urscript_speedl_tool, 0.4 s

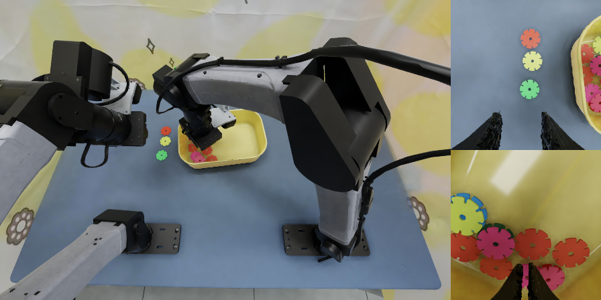R -71 494 261, -2 100 1, 62 2 -79, 7. L -212 392 236, 0 91 41, 100 1 -1, 32. Camera 538, -1 90 44, 100 2 0

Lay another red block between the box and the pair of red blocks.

speedl(in_tool([0.000, 0.000, 0.000, -0.01, -0.01, 0.01]), a=5) # right
rq_move(237) # right
speedl(in_tool([0.000, 0.000, 0.000, 0.00, 0.00, 0.00]), a=5) # left
rq_move(167) # left
